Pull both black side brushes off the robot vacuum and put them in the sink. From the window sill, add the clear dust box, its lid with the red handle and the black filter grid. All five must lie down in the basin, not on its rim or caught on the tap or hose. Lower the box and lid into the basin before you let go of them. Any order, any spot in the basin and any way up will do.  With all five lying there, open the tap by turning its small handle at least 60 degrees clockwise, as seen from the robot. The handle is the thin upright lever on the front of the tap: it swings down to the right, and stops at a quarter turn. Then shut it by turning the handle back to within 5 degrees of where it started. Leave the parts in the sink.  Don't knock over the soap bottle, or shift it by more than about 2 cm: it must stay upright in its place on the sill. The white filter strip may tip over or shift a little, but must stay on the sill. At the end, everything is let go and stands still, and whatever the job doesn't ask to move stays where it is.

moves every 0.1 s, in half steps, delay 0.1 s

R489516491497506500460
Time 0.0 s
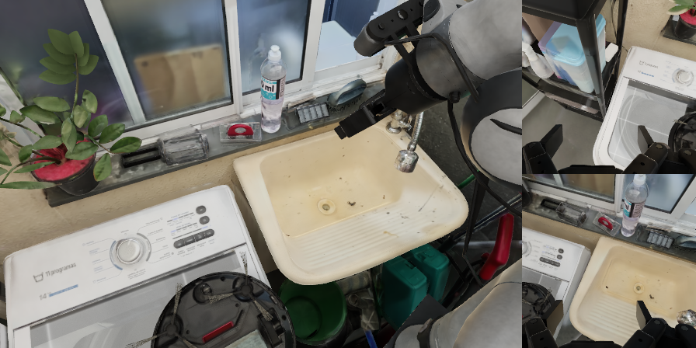C553 R542599354468586539577499564088e629557229 L395597228467586540576499565088e507556122

R480532483493512498460
R460560466486524496460
R441582453480534496466
R425608440475544495476
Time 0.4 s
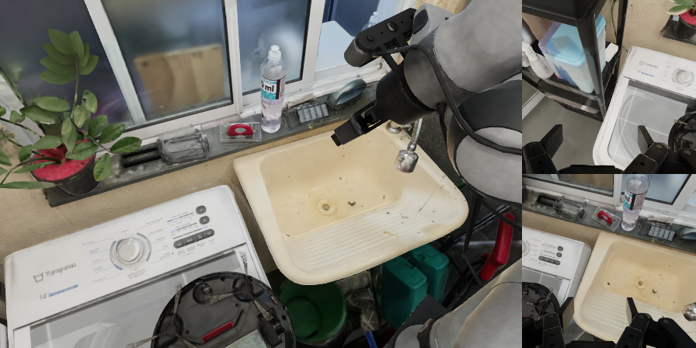C553 R540604351472588538581500559062e627556228 L395597228467586540576499565088e507556122

R416624435472552495485
R409634433469556495494
R405638431468558496500
R401640430466558494500
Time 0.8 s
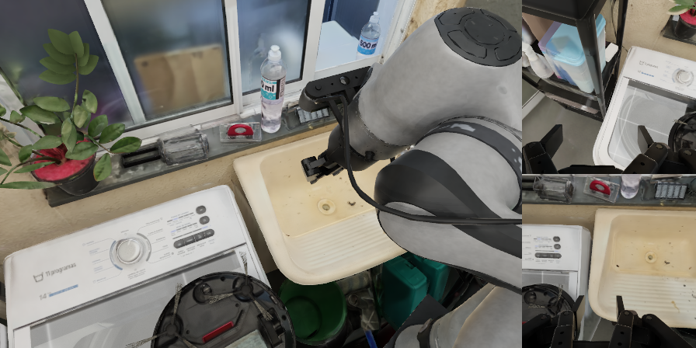C553 R529622340484594531593504537042e619549231 L395597228467586540576499565088e507556122

R398640429465558496500
R395640426465558496500
R391638425464558494500
R390638426464556494500
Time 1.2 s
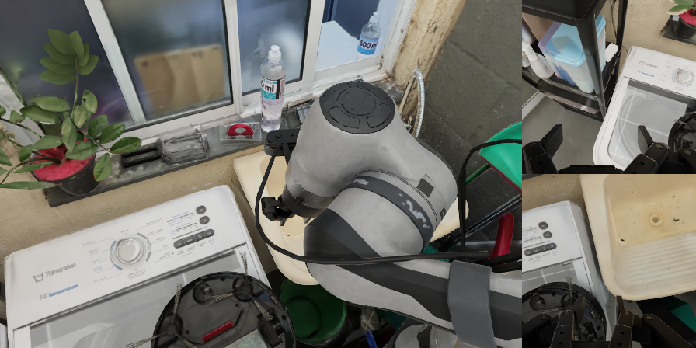C553 R517642329494598520600504509042e605538241 L395597228467586540576499565088e507556122

R388638430462556496500
R398634439469546498500
R408630447473538499500
R422614458480526501500
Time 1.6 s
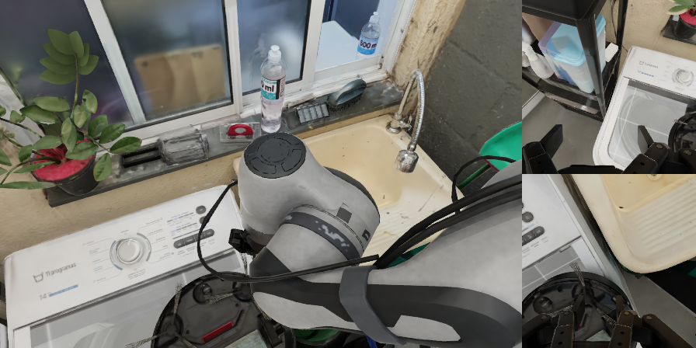C553 R504662318500600508599501484042e588530258 L395597228467586540576499565088e507556122

R437598469487516500500
R456564485492508499500
R468536493493506501500
R477514501
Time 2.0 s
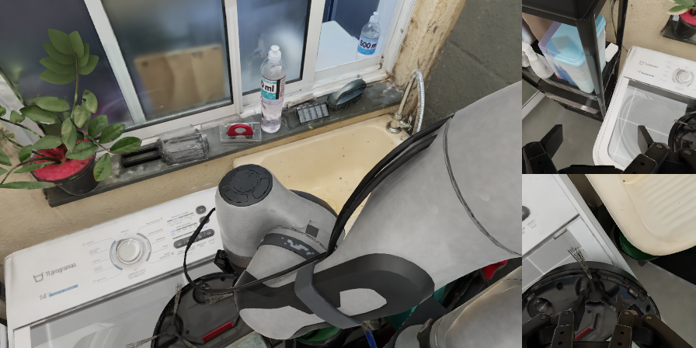C553 R498675313501600501597499477042e575529274 L395597228467586540576499565088e507556122

R484502506
R488498508
R491496508
R494498505
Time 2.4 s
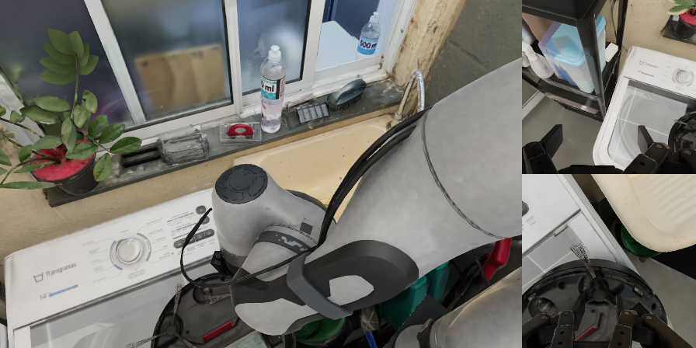C553 R496676313500600499597499476042e573529277 L395597228467586540576499565088e507556122

R495500504
hold
hold
hold
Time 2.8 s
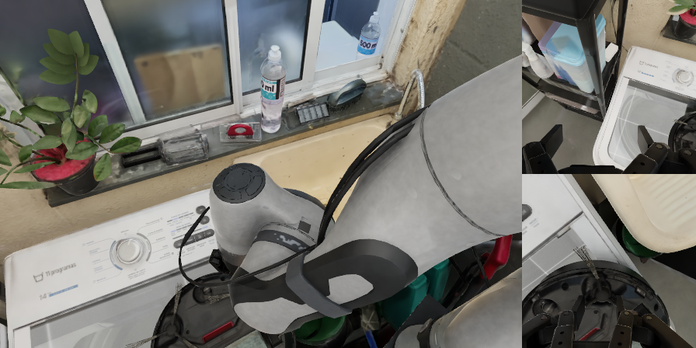C553 R495676313500600500597500475042e573529278 L395597228467586540576499565088e507556122

hold
hold
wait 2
R501514502
R501530502
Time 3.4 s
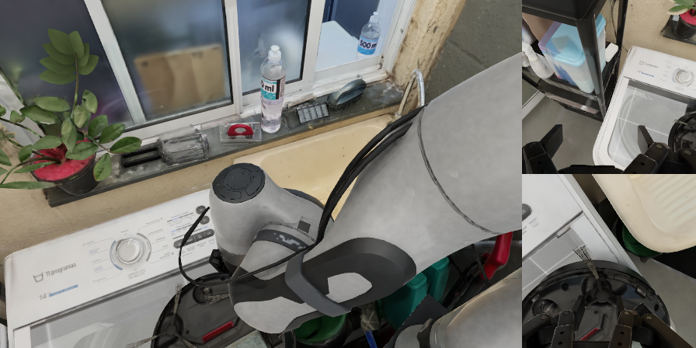C553 R495676313500600500597500475042e573529279 L395597228467586540576499565088e507556122

R501544502
R504554499
R505550496
R505540496
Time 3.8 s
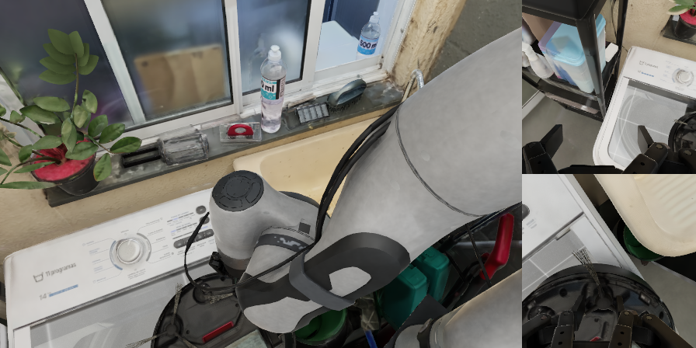C553 R495681314500600501597500476042e570530284 L395597228467586540576499565088e507556122

R505526496
R504514499
R504506502
R504502505
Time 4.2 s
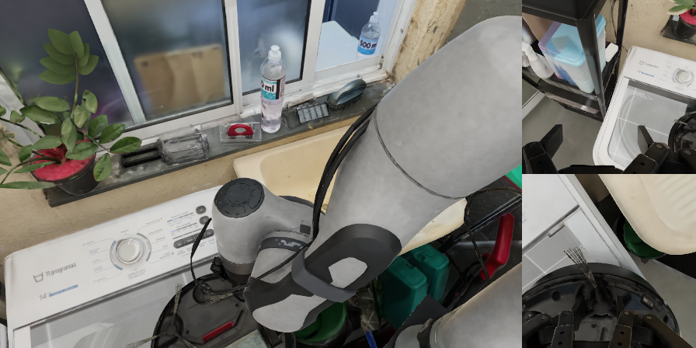C553 R495685313500600499597500475042e568531290 L395597228467586540576499565088e507556122

R504502505
R504502505
hold
hold
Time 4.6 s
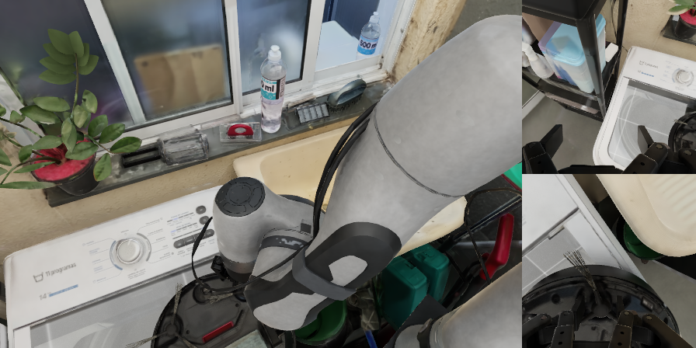C553 R495685314500600499597500475042e568532290 L395597228467586540576499565088e507556122

R502500496500498500460
R500500494500498500460
R499500496502498499461
R500500497502500499470
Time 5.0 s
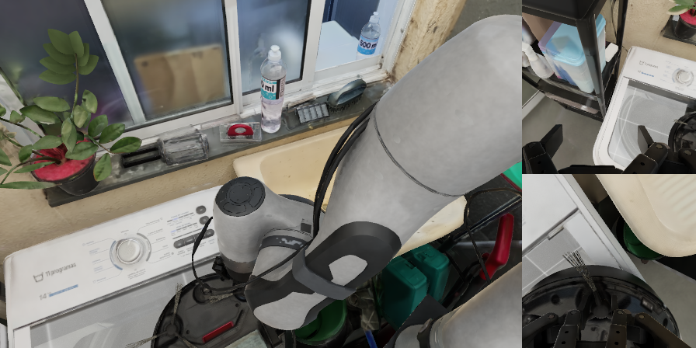C553 R495685314500600499597500475028e568532290 L395597228467586540576499565088e507556122

R499500498500500500475
R499500498500500500475
R499500498500500500475
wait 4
R499484498
R499466498
R504440505
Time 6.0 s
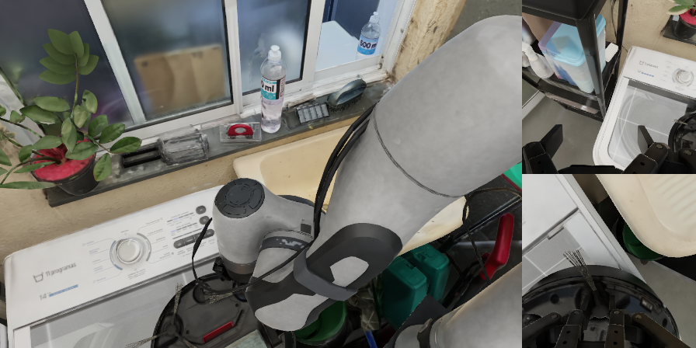C553 R495685314501600500597499475025e568531289 L395597228467586540576499565088e507556122

R508414509
R519400526503500500490
R528396539506502500490
R547422565504510499490
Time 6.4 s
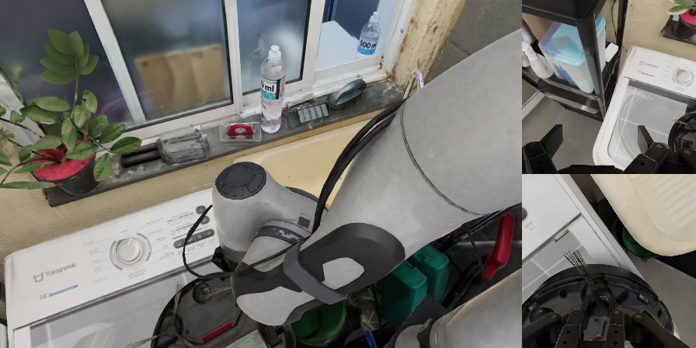C553 R496677316500600499596500474025e572530282 L395597228467586540576499565088e507556122

R561452587503518500490
R576482614500528500490
R589502632498534501490
R594512648497536500490
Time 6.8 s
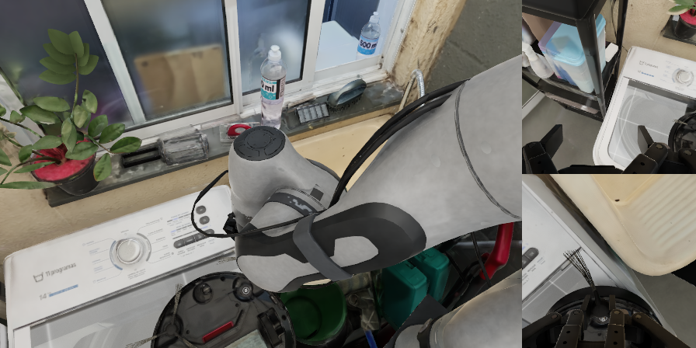C553 R502670330499600502593502463025e577529275 L395597228467586540576499565088e507556122

R593518655500536500490
R587524657500536500490
R577524658500538503490
R568538657498540504490
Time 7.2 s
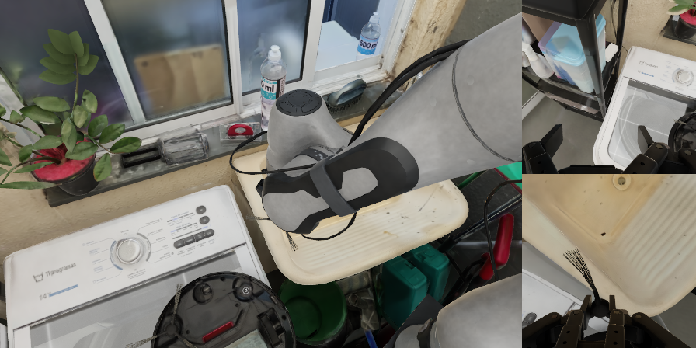C553 R518672353500600504584502446025e577529284 L395597228467586540576499565088e507556122

R563550657498540504490
R551582646498538504490
R542608635497536503490
R523640614497530503490
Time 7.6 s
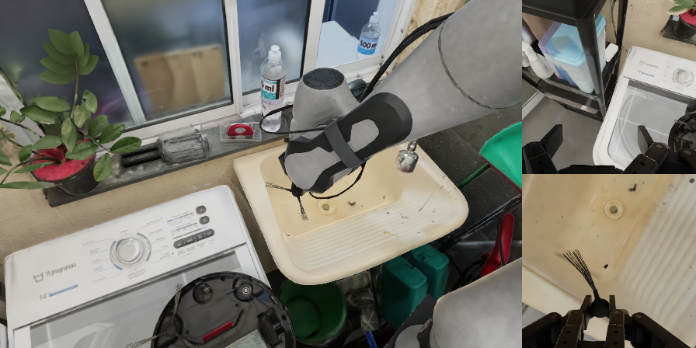C553 R529678375499600505572504431025e577533301 L395597228467586540576499565088e507556122

R511662596495526504490
R498678581495522504490
R490684572497520503490
R485686563498516501490
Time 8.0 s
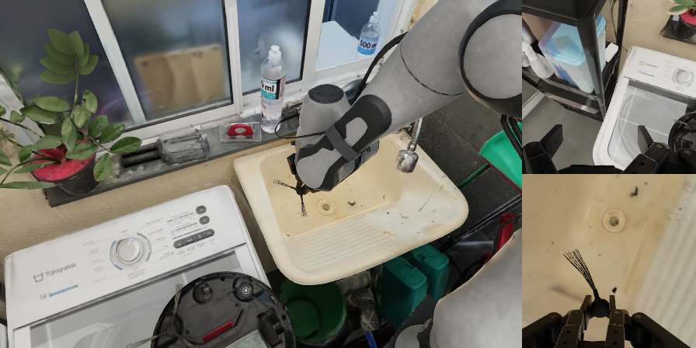C553 R534700388499600504562504422025e575545324 L395597228467586540576499565088e507556122

R484686558501512502490
R484674545501508502490
R486662539
R486634530
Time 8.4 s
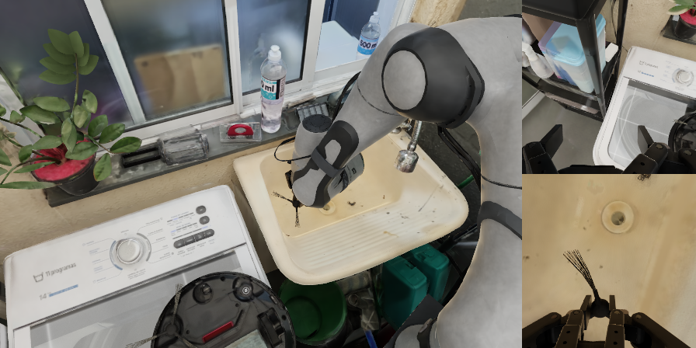C553 R533726393498600504557504418025e567563341 L395597228467586540576499565088e507556122

R486610530
R486576527
R488550526
R490526522
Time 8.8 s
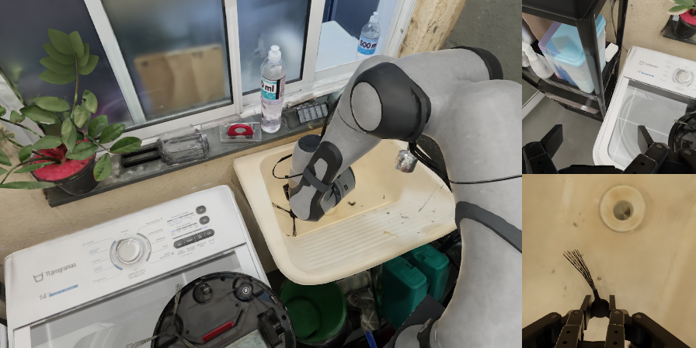C553 R533743394499600504557504418025e562578348 L395597228467586540576499565088e507556122

R491508518
R493500514
R492498509
R494496508
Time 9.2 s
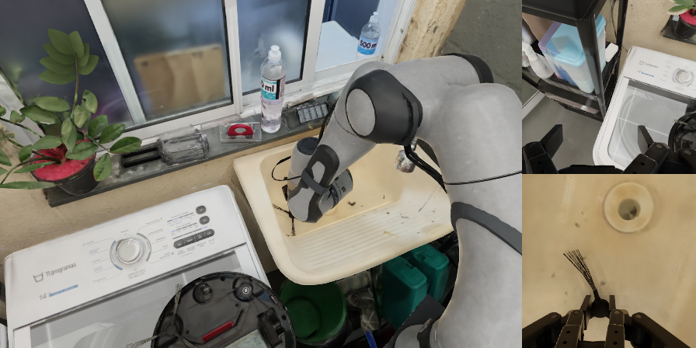C553 R532745396498600504557504418025e562581349 L395597228467586540576499565088e507556122

R494496508
R495498507
R498498504
hold
hold
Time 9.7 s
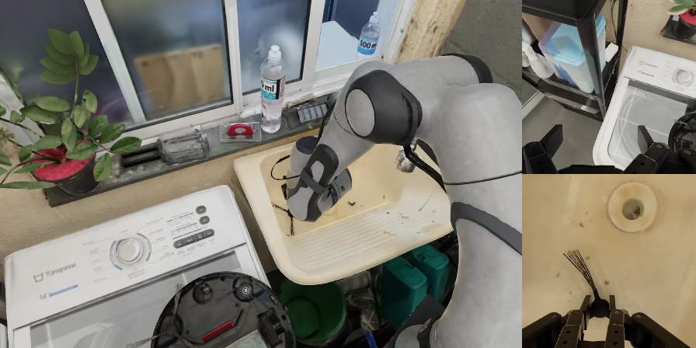C553 R532745397498600505557505418025e562581349 L395597228467586540576499565088e507556122

R500500500499502498518
R500500500499500498518
R502500499499500498518
R502500499499500498510
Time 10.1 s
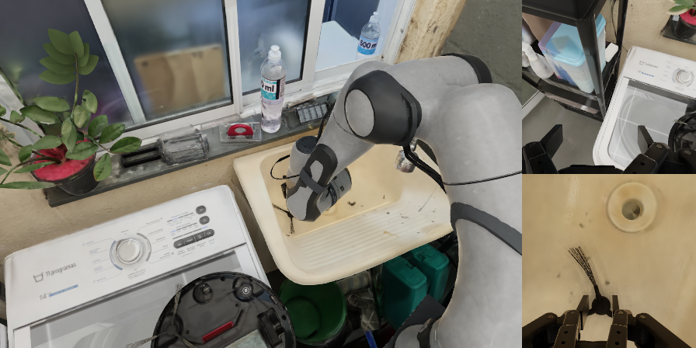C553 R532745397498600505556505417036e561581348 L395597228467586540576499565088e507556122

hold
hold
hold
hold
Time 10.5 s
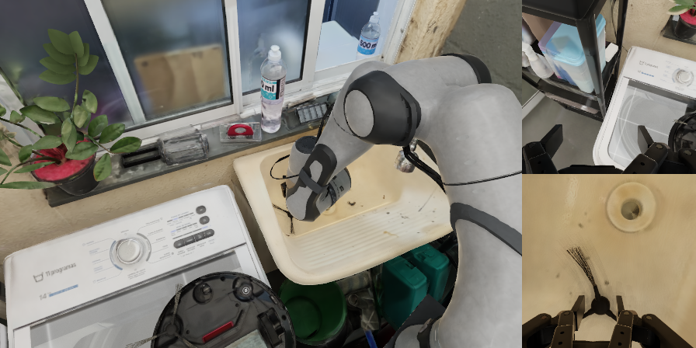C553 R532745397499600505556505417042e561581348 L395597228467586540576499565088e507556122

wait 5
R500478497
R500456497
R502414493500498500500
R504376483500496500500
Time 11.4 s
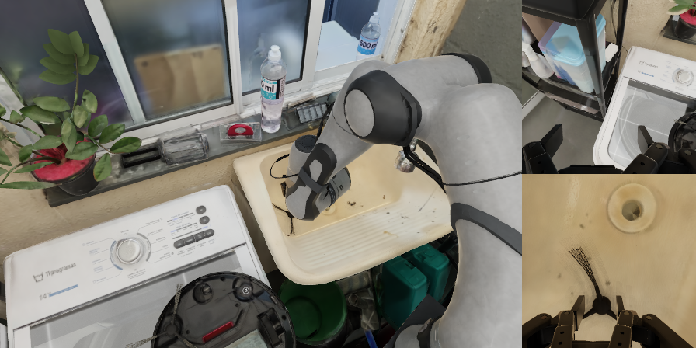C553 R532744398499600505556505417042e561579348 L395597228467586540576499565088e507556122

R507334465498490501500
R511308448497486500500
R519296426496480501500
R527294414497476500500
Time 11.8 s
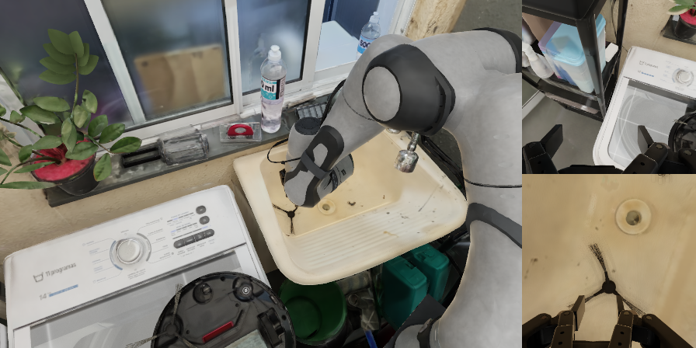C553 R530725397499600505559505420042e565565340 L395597228467586540576499565088e507556122

R531300398496468498500
R535308386497464497500
R520322373497460497500
R510334363500456497500
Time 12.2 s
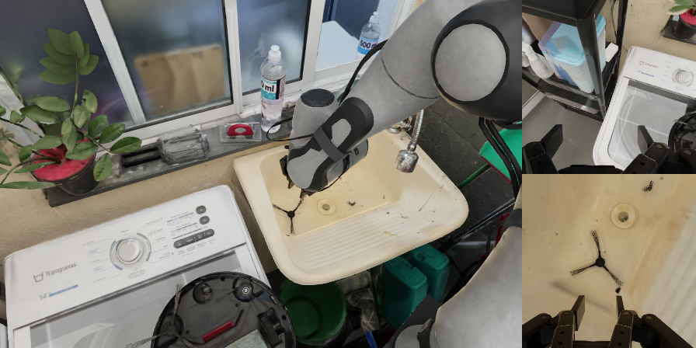C553 R530699387498600503571503429042e573545323 L395597228467586540576499565088e507556122

R483360354500456497500
R464384350502456496500
R440418352503460495500
R422444356503464495500
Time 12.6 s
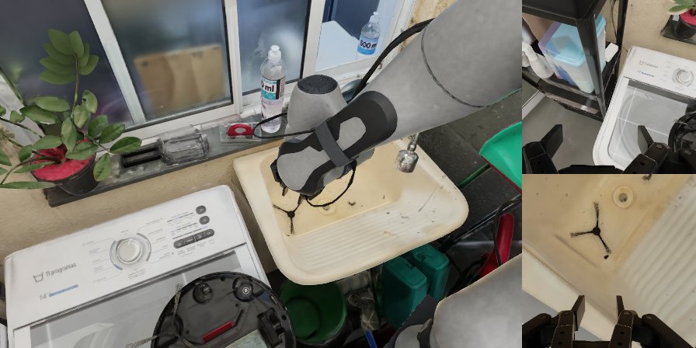C553 R522679367497600500584502446042e576532301 L395597228467586540576499565088e507556122

R409464362505466496500
R403476367505470496500
R400482373503472497500
R395484377503474497500
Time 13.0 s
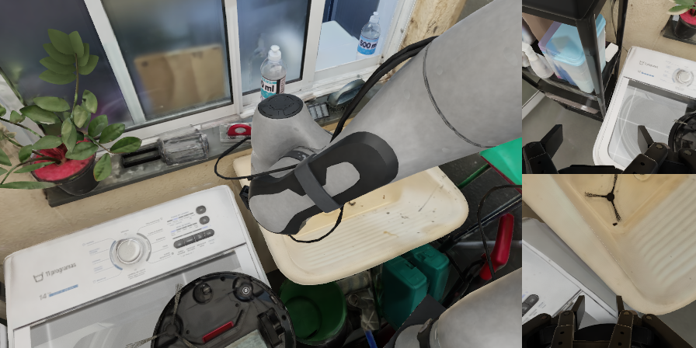C553 R506674345498600500593501463042e574530288 L395597228467586540576499565088e507556122

R390482381503476497500
R385480383503476497500
R380482387502474496500
R377488389502474496500
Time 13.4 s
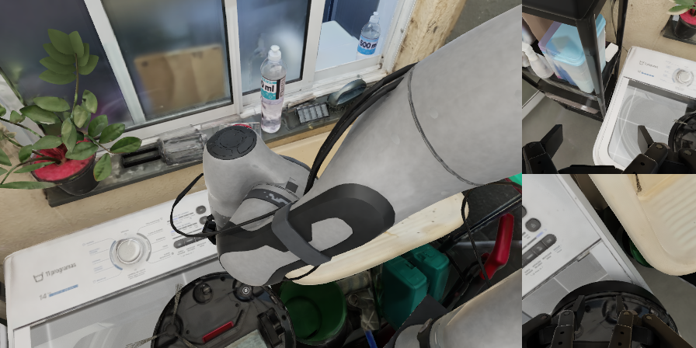C553 R489671324499600500597501477042e571530284 L395597228467586540576499565088e507556122

R375498393500476497500
R375508396500478497500
R384526407499484498500
R393540415499488498500
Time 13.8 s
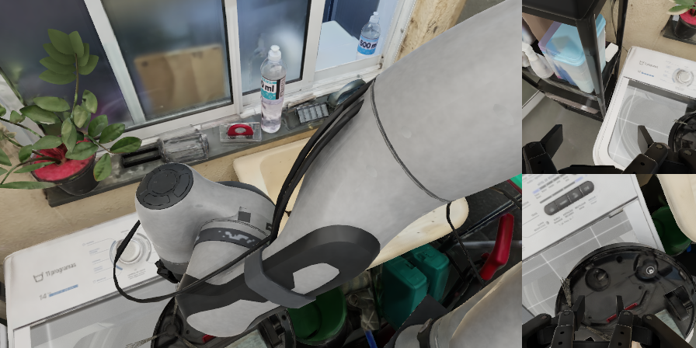C553 R471669306500600500600500490042e565532287 L395597228467586540576499565088e507556122

R413552435499494498500
R426556450
R449542477
R466528497
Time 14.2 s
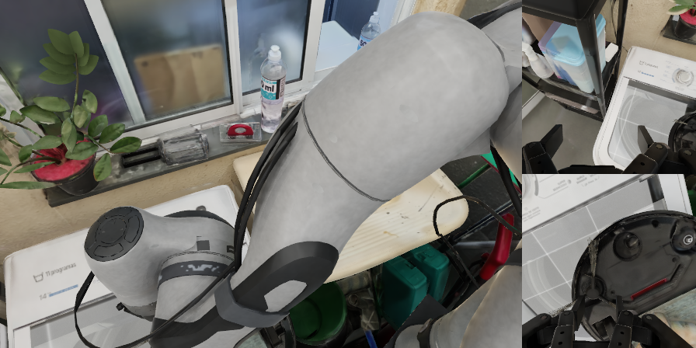C553 R460675293500600499600500495042e556537295 L395597228467586540576499565088e507556122

R479512513
R487504519
R491500518506502500500
R493498516506500500500
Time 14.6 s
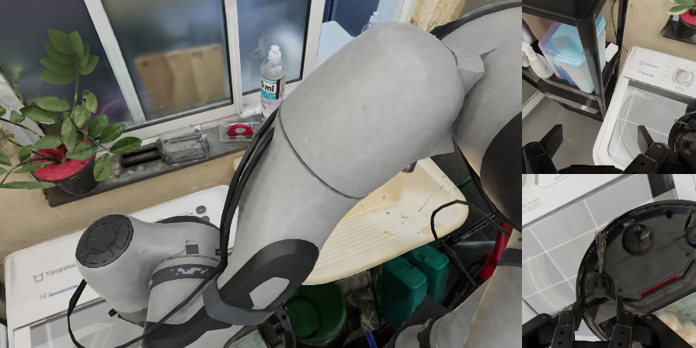C553 R458678292501600497600499495042e552540297 L395597228467586540576499565088e507556122

R495500512
R496502508
R498502504
hold
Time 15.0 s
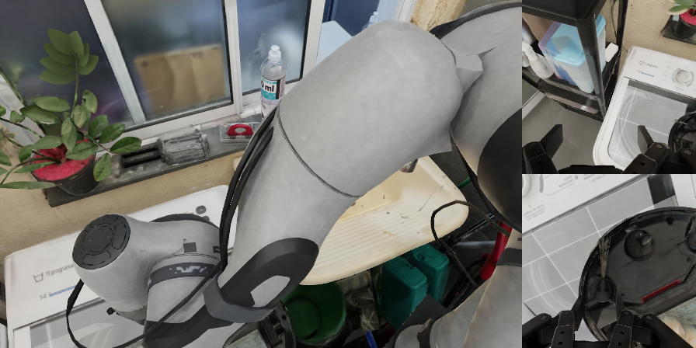C553 R457677293501600500600499495042e552540298 L395597228467586540576499565088e507556122

hold
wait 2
R501514502
R501528502
R501542502
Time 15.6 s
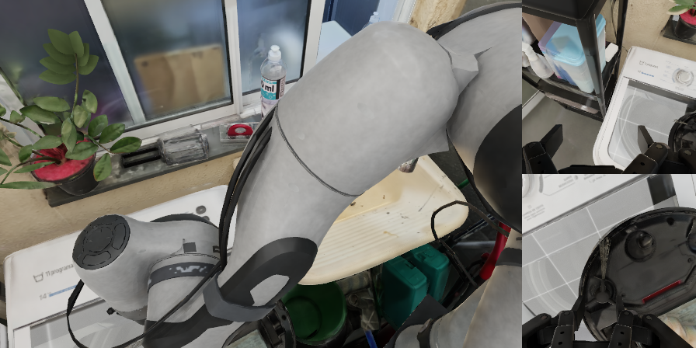C553 R457678294501600500600499495042e551540298 L395597228467586540576499565088e507556122

R497550500
R493542495
R489534493
R488520492
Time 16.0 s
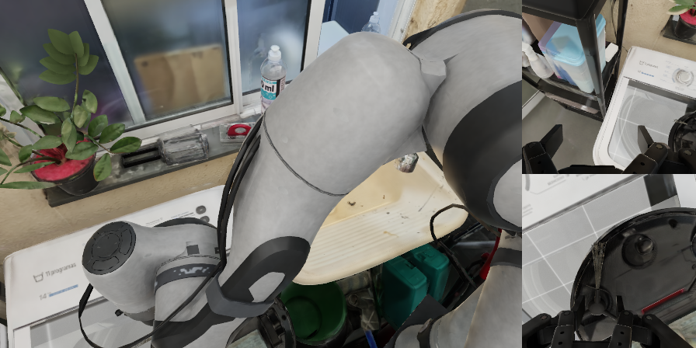C553 R458684295503600500600497495042e549543301 L395597228467586540576499565088e507556122

R488510495
R489504493
R490500495
R490500495
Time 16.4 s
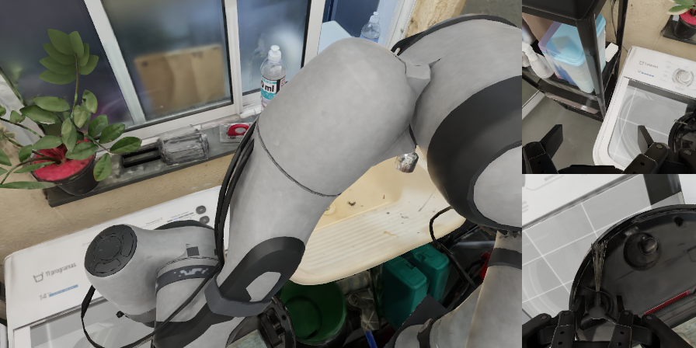C553 R458686294503600500600497495042e547544302 L395597228467586540576499565088e507556122

R490500495
R493500495
R497500497
R500500497501500502460
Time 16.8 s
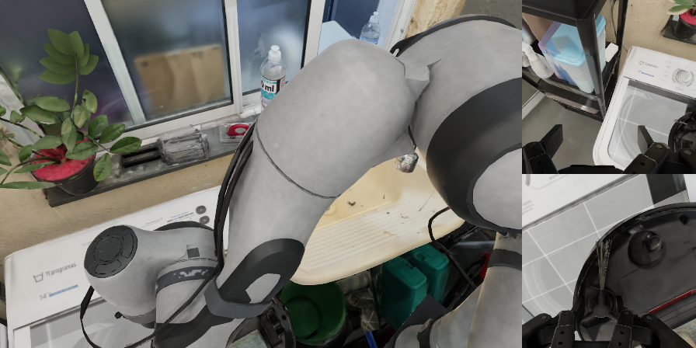C553 R457686294501600500600499495042e547544301 L395597228467586540576499565088e507556122

R503502500501500502460
R504502499500500500461
R503500500500500500470
R498498501500502500475
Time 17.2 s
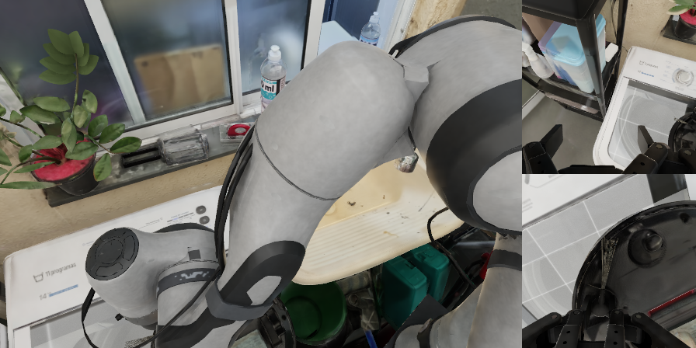C553 R457686294501600500600499495025e547544301 L395597228467586540576499565088e507556122

R498498501500502500475
R498498501500500500475
hold
hold
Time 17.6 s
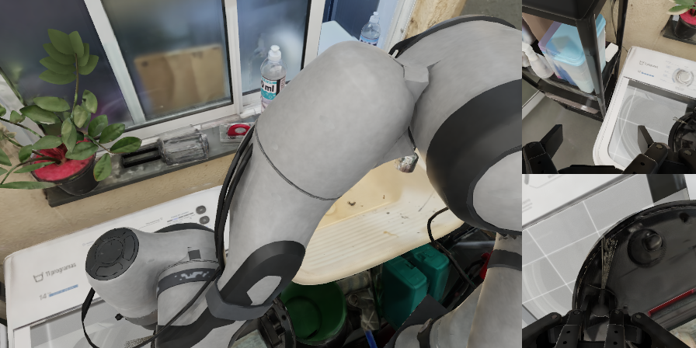C553 R457686294501600500600499494025e547543301 L395597228467586540576499565088e507556122

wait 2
R498482501
R500466503
R504440507
R508414512
R519396526501502502490
R532388541501502502490
R566416562502508499490
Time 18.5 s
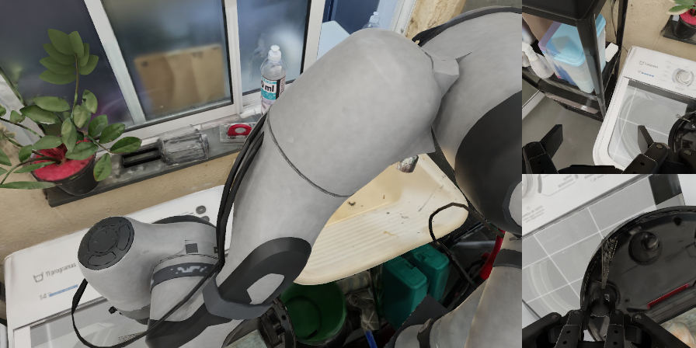C553 R455678295499600500600501493025e551541298 L395597228467586540576499565088e507556122

R593446578500514497490
R618476599500520494490
R633494616499526496490
R638500625500528497490
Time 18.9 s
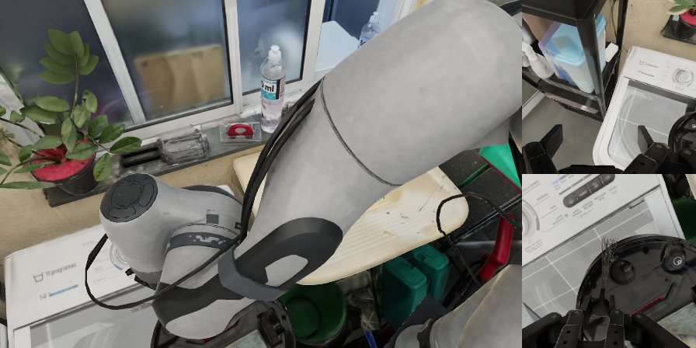C553 R465671307499600501599501484025e560535293 L395597228467586540576499565088e507556122

R636502629500530500490
R634500627501530502490
R632498624500532503490
R631498623501532504490
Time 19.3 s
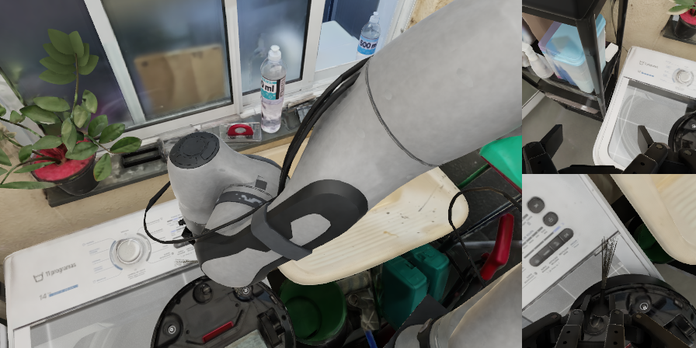C553 R482673328500600501595500468025e567532292 L395597228467586540576499565088e507556122

R628498622501530504490
R626500621500530503490
R624502621500530503490
R621502620500532503490
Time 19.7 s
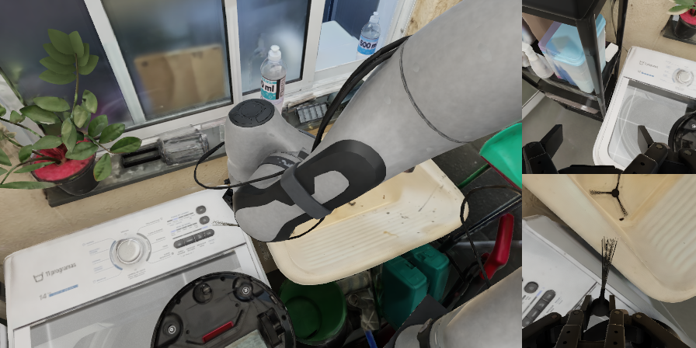C553 R501674349500600503588502452025e572531292 L395597228467586540576499565088e507556122

R621504620500530503490
R615518620500530503490
R610532619500530503490
R594568614498530504490
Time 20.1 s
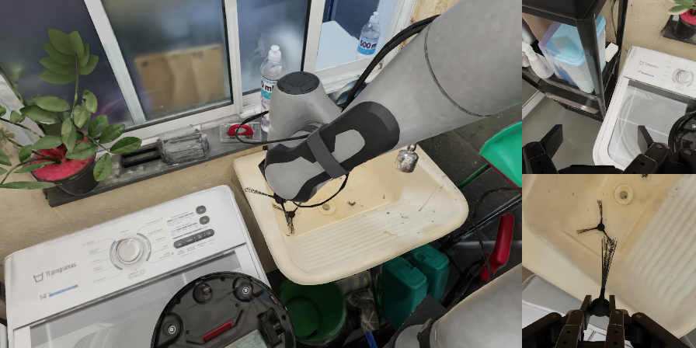C553 R519675368499600504578504437025e575531297 L395597228467586540576499565088e507556122

R582598612497528503490
R560632598496526501490
R541658586496524501490
R524676574496522501490
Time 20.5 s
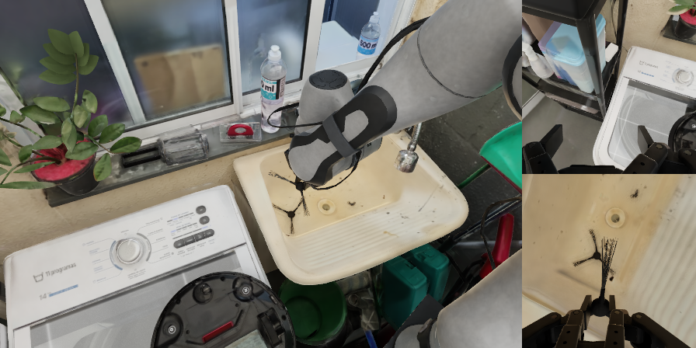C553 R533686383498600506567505426025e575537311 L395597228467586540576499565088e507556122

R513684568497522503490
R504688557498518501490
R499688551497514500490
R493676538499508498490
